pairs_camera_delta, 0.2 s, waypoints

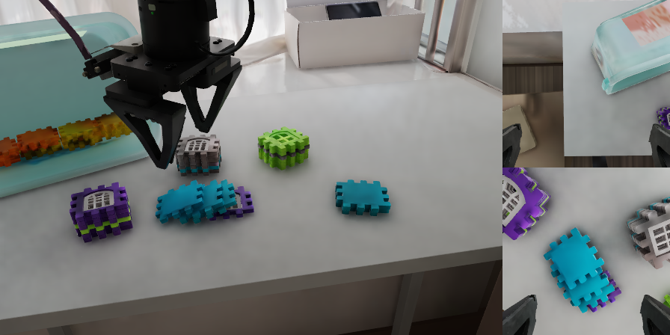R -68 -31 391, -3 82 58, 43 -51 75, 70. L -393 -210 268, -3 53 85, 99 -9 9, 90. Camera 251, -4 -86 -51

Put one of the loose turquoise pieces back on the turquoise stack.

R: position x=-8 y=+17 z=+2 rotation rx=-2.7 ry=-12.7 rz=-8.8 grip=-1 | L: position x=+0 y=+0 z=+0
